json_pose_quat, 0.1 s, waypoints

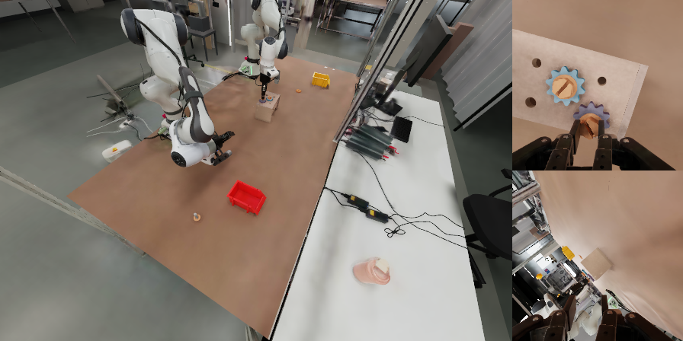R 436 -566 228, 3 93 -37, -63 -27 -73, 34. L 377 -37 166, -2 0 -100, 37 -93 0, 25. Camera 853 -1147 882, -23 55 -80, 88 46 6
{"right": {"position": [0.436, -0.566, 0.228], "rotation": [0.535, -0.776, 0.283, 0.174], "gripper": 0.034}, "left": {"position": [0.377, -0.037, 0.166], "rotation": [0.000, 0.982, 0.189, -0.009], "gripper": 0.025}}

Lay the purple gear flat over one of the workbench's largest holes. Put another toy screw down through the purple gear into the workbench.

{"right": {"rotation": [0.537, -0.775, 0.283, 0.176], "gripper": 0.035}, "left": {"position": [0.376, -0.034, 0.146], "rotation": [-0.004, 0.982, 0.191, -0.011], "gripper": 0.000}}
